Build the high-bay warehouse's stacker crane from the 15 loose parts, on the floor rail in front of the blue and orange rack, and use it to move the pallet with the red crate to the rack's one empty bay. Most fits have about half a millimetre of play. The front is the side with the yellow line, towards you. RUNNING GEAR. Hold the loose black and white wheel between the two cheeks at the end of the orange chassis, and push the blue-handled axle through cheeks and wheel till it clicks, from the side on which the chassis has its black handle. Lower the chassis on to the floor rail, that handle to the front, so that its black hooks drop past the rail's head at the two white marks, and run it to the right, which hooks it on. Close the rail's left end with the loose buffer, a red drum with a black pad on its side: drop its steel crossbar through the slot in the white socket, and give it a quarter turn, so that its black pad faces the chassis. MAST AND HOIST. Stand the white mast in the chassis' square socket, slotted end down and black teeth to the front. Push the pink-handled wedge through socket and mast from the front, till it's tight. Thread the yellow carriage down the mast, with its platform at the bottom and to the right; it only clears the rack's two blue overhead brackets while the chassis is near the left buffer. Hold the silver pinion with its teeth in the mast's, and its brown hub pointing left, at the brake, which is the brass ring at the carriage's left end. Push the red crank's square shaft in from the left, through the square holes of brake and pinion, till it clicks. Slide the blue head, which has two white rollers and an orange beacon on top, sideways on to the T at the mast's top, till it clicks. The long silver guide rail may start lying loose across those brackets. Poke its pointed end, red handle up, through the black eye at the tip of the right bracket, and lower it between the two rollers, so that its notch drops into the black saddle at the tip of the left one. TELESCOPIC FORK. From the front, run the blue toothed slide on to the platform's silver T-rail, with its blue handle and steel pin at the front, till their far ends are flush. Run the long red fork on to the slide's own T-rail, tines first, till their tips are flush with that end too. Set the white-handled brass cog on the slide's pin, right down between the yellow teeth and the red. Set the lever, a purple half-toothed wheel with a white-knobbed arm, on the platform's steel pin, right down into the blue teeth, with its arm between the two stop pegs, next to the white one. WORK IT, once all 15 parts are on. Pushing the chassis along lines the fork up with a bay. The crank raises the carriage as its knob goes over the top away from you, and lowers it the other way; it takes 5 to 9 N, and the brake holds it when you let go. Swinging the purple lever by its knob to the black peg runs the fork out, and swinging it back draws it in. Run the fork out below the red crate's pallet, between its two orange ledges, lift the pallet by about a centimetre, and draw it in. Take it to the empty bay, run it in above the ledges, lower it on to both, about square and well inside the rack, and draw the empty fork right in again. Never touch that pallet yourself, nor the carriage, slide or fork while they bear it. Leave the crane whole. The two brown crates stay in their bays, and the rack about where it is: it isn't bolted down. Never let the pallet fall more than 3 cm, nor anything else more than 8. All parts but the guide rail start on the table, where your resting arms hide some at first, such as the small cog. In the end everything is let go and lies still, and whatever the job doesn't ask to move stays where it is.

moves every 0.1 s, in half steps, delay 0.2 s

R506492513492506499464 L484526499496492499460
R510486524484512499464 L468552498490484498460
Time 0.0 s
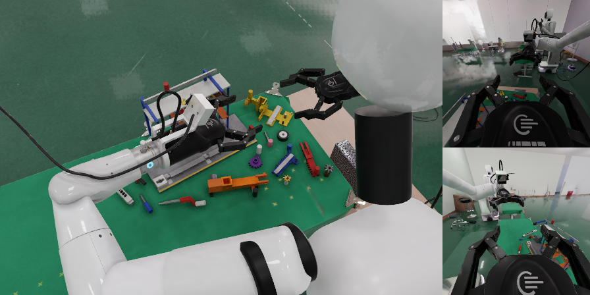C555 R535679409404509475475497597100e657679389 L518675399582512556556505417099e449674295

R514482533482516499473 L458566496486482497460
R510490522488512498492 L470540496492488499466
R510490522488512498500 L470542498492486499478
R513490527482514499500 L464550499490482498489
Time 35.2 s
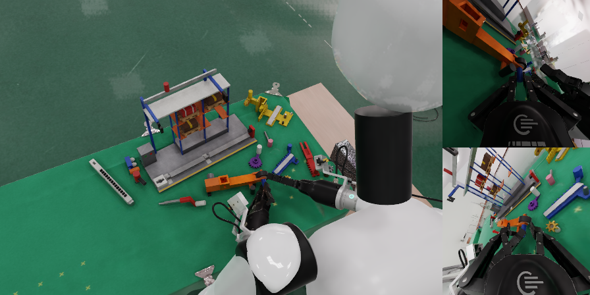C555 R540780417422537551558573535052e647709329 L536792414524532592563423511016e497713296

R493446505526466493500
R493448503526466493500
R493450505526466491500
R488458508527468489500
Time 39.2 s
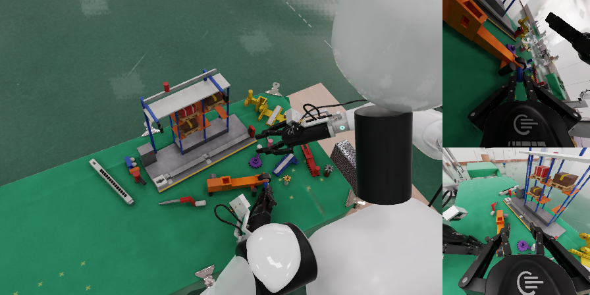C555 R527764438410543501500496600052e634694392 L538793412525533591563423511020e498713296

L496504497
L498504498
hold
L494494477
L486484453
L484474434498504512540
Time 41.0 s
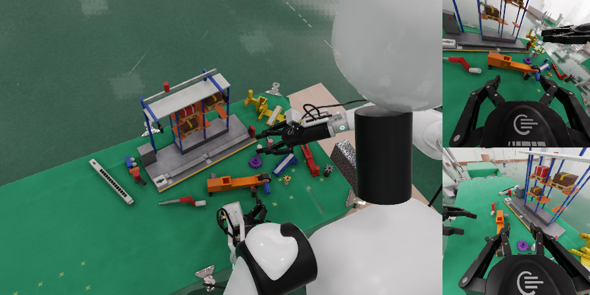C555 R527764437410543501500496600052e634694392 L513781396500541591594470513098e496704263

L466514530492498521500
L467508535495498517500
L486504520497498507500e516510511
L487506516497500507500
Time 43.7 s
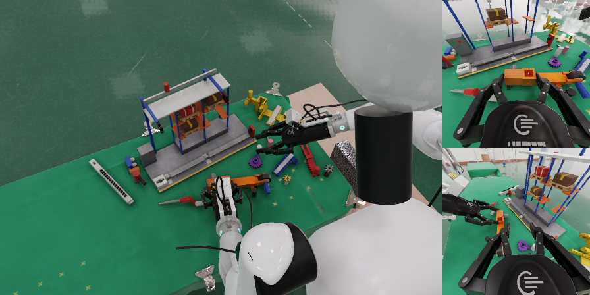C555 R527764437410543501499496600052e634694392 L497790416488549587599499514081e515713278

L500500500496500499460
L500490500
L500480500
L498458502506498503490
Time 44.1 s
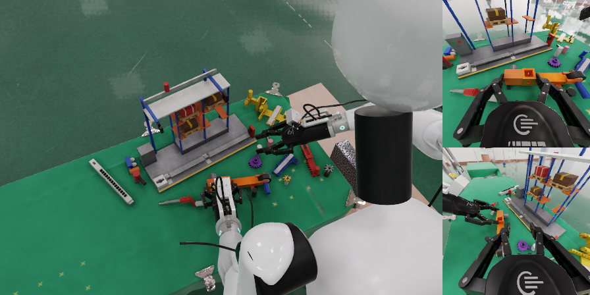C555 R527764437410543501499496600052e634694392 L497790415489549586599499513081e515713277

L493436505511498508490
L495450507509498504490
L493474507
L493488505
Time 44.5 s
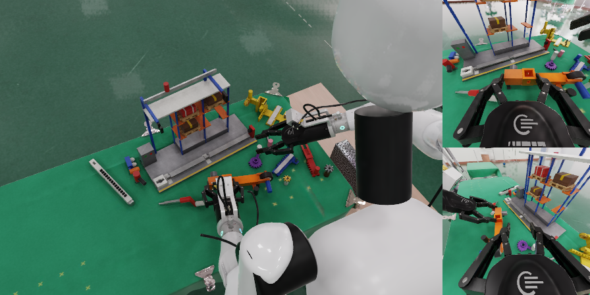C555 R527764437410543501499496600052e634694392 L498784415489547588599500513081e517712274

L493488505
L493488507
L493488507
L493490507
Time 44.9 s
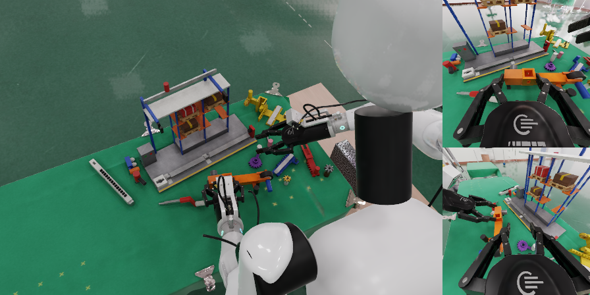C555 R527764437410543501499496600052e634694392 L498783415488546588599500513081e517712274

L495492505
L497494504
L498498500
hold
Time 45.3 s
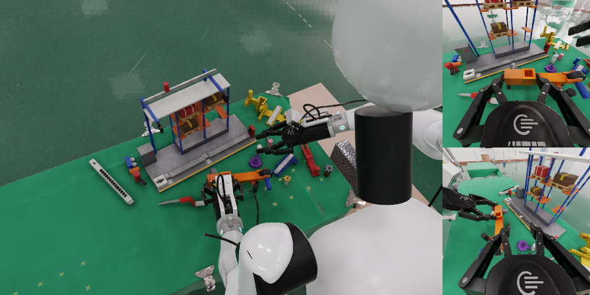C555 R527764437410543501499496600052e634694392 L497782415488545588599500514081e517712274

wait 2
L474490509504490501490
L448478519510486500490
L458480517508490501490
L484490507
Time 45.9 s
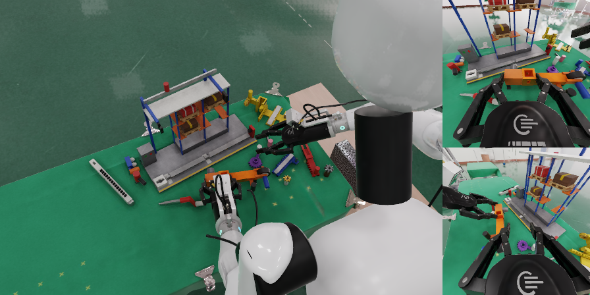C555 R527764437410543501499496600052e634694392 L494780416485543589599499517081e517712274

hold
L502504498
L502504498
L502504498
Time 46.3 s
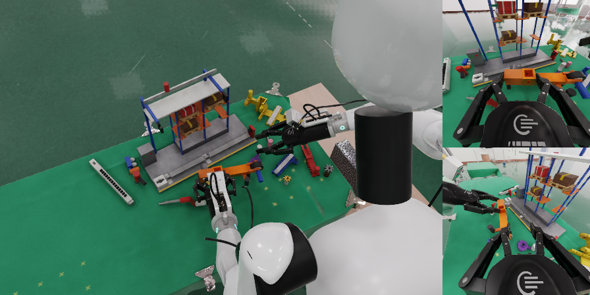C555 R527764437410543501499496600052e634694392 L490778418482541590598499520081e516712276

hold
hold
hold
hold
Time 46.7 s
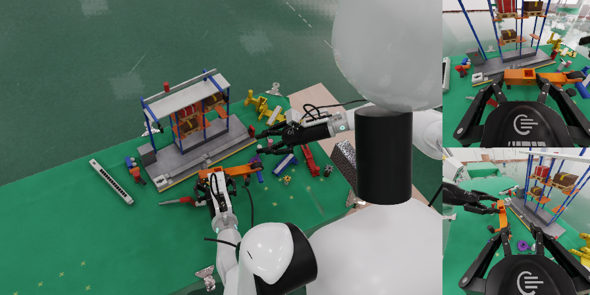C555 R527764437410543501499496600052e634694392 L491778418482541590598499520081e516712276

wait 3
L469468513508490501490
L441438523515480505490
L416426533516470503490
L412440534513466496490
L416480533502468490490
L419510532492472488490e462510564
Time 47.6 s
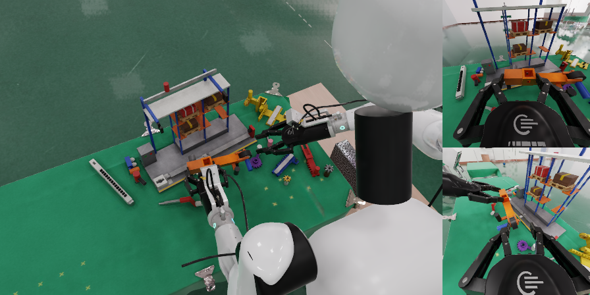C555 R527764437410543501499496600052e634694392 L480769422470532590595503531081e515713279

L440528525488480486490e460506562
L457530522488486486490
L465526522488490490490
L472522521489492492490
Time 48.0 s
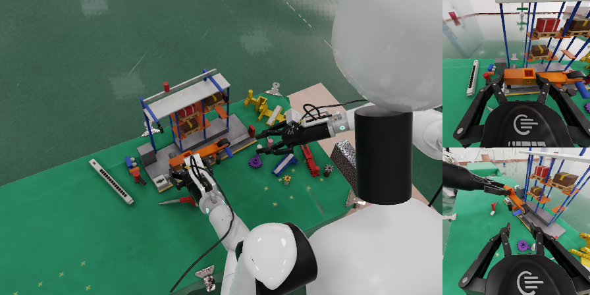C555 R527764437410543501499496600052e634694392 L465771427457540581588500547081e508714290

L478516518491494494490e449492545
L488508512496496497490e449490531
L492506509
L497510507
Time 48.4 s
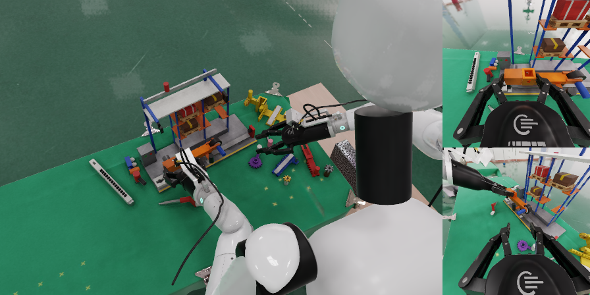C555 R527764437410543501499496600052e634694392 L460777429455549575585499553081e502714298

L500510508500502500490
L504504513e479494514
L502504513e475492516
L497506507
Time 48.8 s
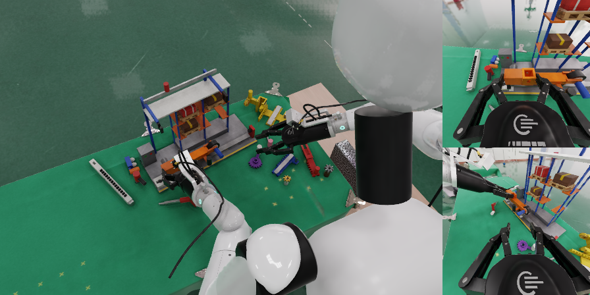C555 R527764437410543501499496600052e634694392 L459780429454550574585499553081e499713300

L495506507
L502498511
L506492513e492496509
L506490511e490496508
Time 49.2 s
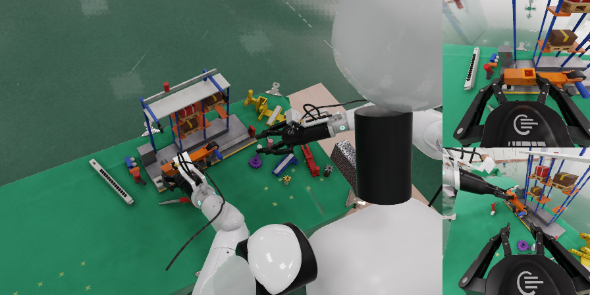C555 R527764437410543501499496600052e634694392 L458783429454550573585499553081e496712302

L500492508
L497494506
L500494508
L501494506
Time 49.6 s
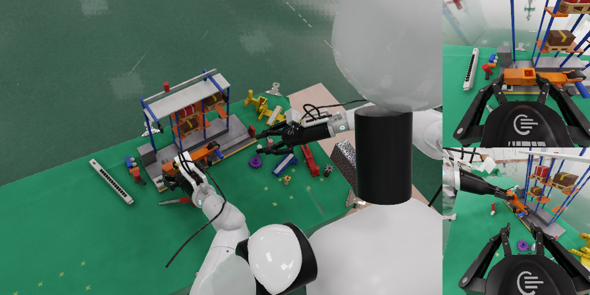C555 R527764437410543501499496600052e634694392 L458782429454549574585499553081e495712303

L501496504
L502496502
hold
hold
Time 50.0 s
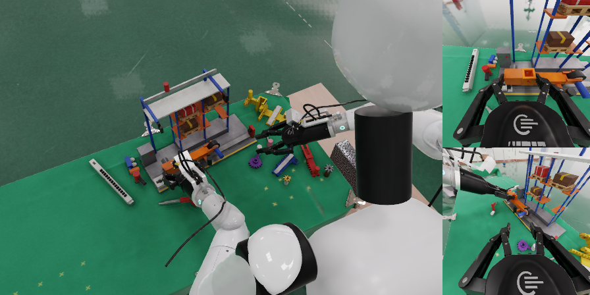C555 R527764437410543501499496600052e634694392 L458782430455549574585499553081e495712303

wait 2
L502506500
L502510500
L504512499
L504508501e488496512
